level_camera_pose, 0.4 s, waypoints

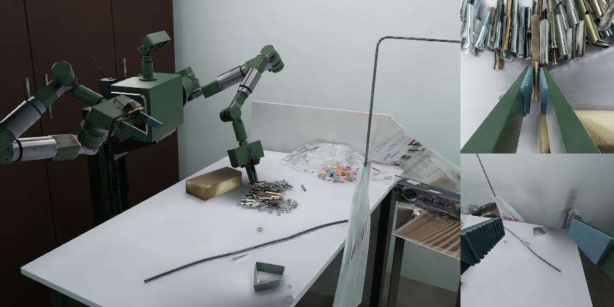R -227 426 1357, 87 37 -33, -36 1 -93, 86. L 95 798 1863, 27 93 -26, -69 0 -72, 10. Camera 829, 0 34 94, 100 0 0
R443606589587537467464501407086 L524700716527593474431500428010

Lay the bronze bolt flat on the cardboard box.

L523687717524595479433500425000
